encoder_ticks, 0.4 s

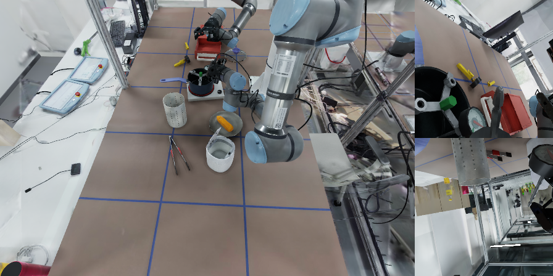R joints 31 -63 90 14 92 -151, 449 -37 349, 35 93 0, -92 35 16, 75. L joints -20 -106 -100 -173 -85 -75, 374 62 223, 39 -84 -38, -33 -51 79, 56. Camera 369 1119 1017, 3 -57 -82, -100 -4 0
2399,1327,3077,2202,3091,332,75,1816,837,908,77,1082,1198,56

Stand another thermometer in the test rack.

2401,1329,3071,2211,3094,332,76,1713,706,1004,-37,1076,743,38
